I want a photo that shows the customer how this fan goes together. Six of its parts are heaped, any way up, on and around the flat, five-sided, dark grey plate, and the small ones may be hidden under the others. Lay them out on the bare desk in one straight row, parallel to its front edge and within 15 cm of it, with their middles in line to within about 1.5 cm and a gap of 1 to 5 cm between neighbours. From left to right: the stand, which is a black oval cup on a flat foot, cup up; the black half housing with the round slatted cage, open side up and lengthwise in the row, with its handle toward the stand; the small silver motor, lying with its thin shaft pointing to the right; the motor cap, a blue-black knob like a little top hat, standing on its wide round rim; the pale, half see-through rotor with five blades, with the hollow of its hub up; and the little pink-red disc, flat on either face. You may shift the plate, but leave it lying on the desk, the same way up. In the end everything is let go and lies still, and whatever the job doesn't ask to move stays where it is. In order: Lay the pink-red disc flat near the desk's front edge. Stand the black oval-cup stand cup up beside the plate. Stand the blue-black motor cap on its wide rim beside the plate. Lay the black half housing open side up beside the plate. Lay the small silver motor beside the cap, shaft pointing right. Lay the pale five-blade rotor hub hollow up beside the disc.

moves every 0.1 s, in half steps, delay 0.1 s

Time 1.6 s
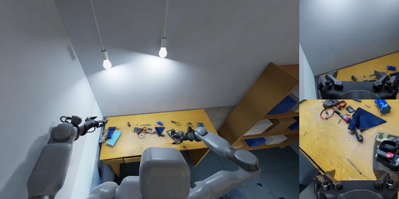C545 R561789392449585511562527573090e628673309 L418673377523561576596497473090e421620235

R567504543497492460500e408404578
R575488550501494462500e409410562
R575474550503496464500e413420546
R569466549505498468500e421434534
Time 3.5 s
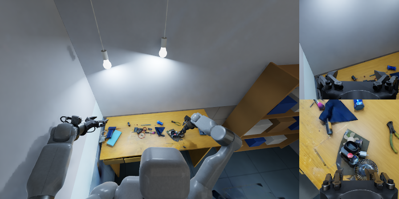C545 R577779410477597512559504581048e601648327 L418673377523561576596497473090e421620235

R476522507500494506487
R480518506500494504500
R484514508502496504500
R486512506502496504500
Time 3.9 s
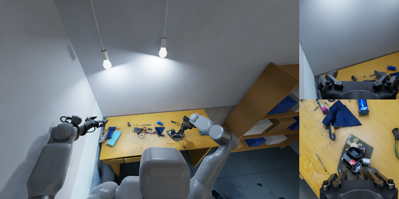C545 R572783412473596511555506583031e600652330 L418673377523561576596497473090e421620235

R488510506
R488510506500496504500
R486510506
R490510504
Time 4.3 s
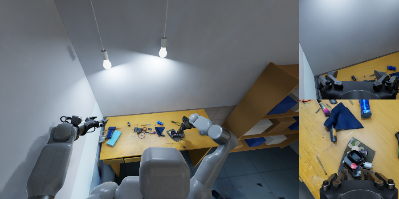C545 R570784413470595511553507584031e600653331 L418673377523561576596497473090e421620235

R492506502
R496502504
R496502502
R496502502
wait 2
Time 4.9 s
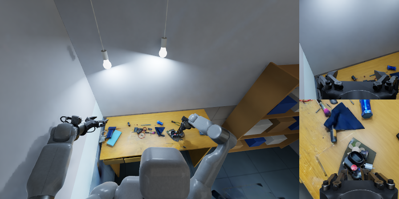C545 R569785413470595511553507585031e600654333 L418673377523561576596497473090e421620235

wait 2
R494524504500490502500
R490548506498480502500
R494552500496488500500
R496542500
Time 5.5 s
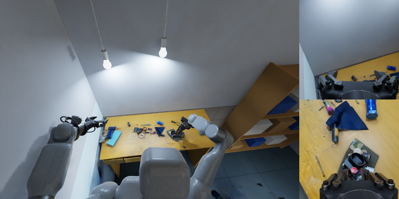C545 R568790414468594508546508588031e598658336 L418673377523561576596497473090e421620235

R498524500
R500516498
R500506500500500500494
R500502500500500500494
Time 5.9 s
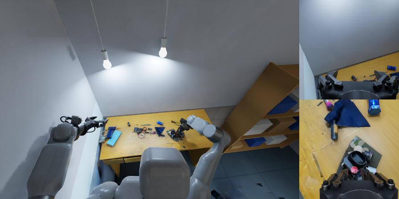C545 R567795414468595507545508589031e598661338 L418673377523561576596497473090e421620235

R500500500500500500488
R500500500500500500488
R500500500500500500488
R500500500500500500490
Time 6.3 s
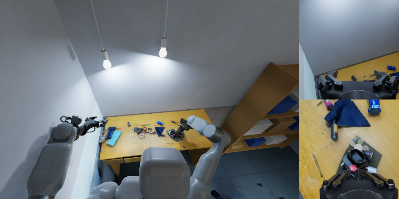C545 R567795414468595507545508589015e598661338 L418673377523561576596497473090e421620235

R500500500500500500493
hold
hold
hold
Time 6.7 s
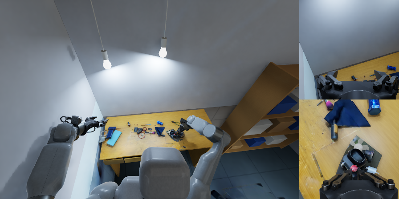C545 R567795414468595507545508589013e598661338 L418673377523561576596497473090e421620235

R500490500500500500504
R500480500
R500448502
R502422500
R504442504
R504476502
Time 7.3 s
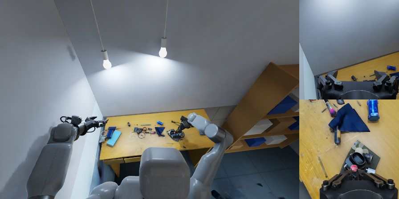C545 R567785414468594507545509589013e598657335 L418673377523561576596497473090e421620235

R506500494
R506500496
R504500498
R504500498
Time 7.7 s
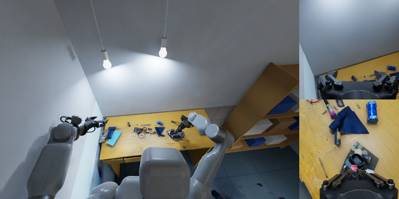C545 R567784414468594508545508589013e598655334 L418673377523561576596497473090e421620235

R504500498
hold
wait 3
R526490493506500506500
R554480485510500512500
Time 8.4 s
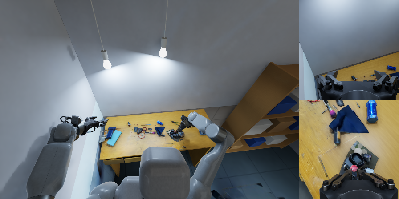C545 R568784414468594508545508589013e599655333 L418673377523561576596497473090e421620235

R566478481510504514500
R564490481508504512500
R566502479506502510500
R572508478506502508500
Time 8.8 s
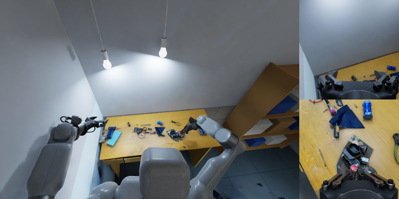C545 R579781410460591514544506589013e609656325 L418673377523561576596497473090e421620235

R574512482506502506500
R572512482506502506500
R572514482506502506500
R574518480506504508500
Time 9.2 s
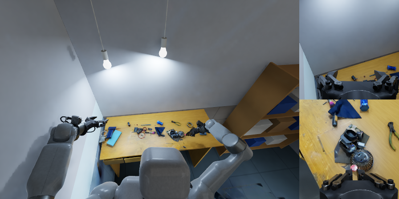C545 R595784405455588517544505590013e618661318 L418673377523561576596497473090e421620235

R574522482506504508500
R574526478504502506500
R572530478504502506500
R570532479506502506500e532548477
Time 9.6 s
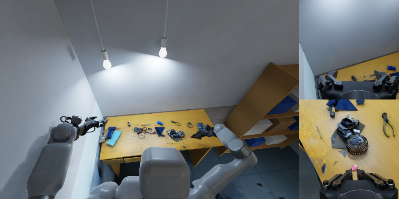C545 R607787402451585521544503590013e624666314 L418673377523561576596497473090e421620235

R571534475506502506500e530552479
R542520487504504506500
R534526491504504506500
R528528495506500508500
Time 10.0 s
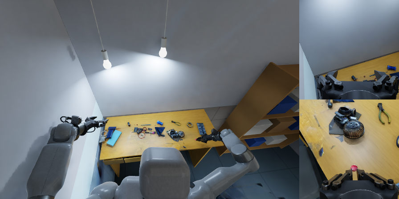C545 R618792399448582524545502589012e628674311 L418673377523561576596497473090e421620235

R536536489504502506500
R530532491504502506500
R522522492504500506500
R520520492
